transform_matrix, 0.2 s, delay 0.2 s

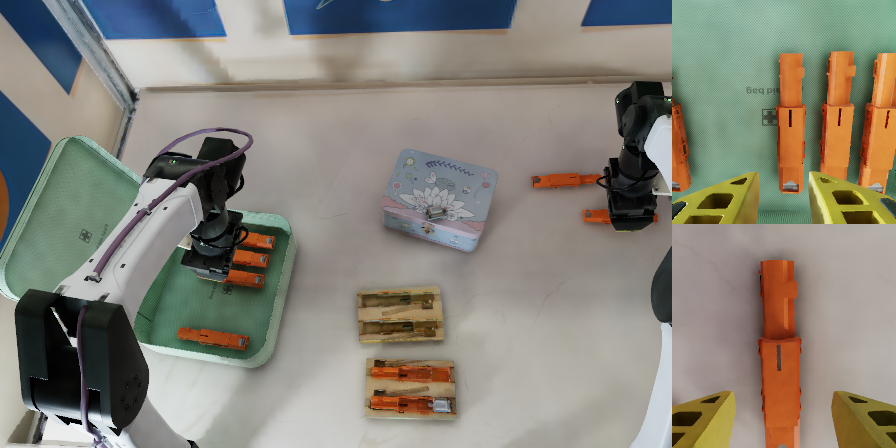R 459 -378 36, -1 -19 -98, -100 5 1, 47. L 329 288 94, -1 18 -98, 99 -13 -3, 24. Camera 11 7 856, 45 11 -89, 5 -99 -10
right matrix: -0.048 -0.999 -0.015 0.459 -0.981 0.050 -0.186 -0.378 0.186 0.005 -0.982 0.036; gripper: 0.047
left matrix: 0.136 0.991 -0.006 0.329 0.975 -0.132 0.180 0.288 0.177 -0.030 -0.984 0.094; gripper: 0.024

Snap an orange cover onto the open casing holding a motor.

right matrix: -0.026 -1.000 -0.009 0.461 -0.982 0.027 -0.186 -0.379 0.186 0.004 -0.983 0.024
left matrix: 0.136 0.991 -0.006 0.329 0.975 -0.133 0.180 0.288 0.178 -0.031 -0.984 0.095; gripper: 0.023
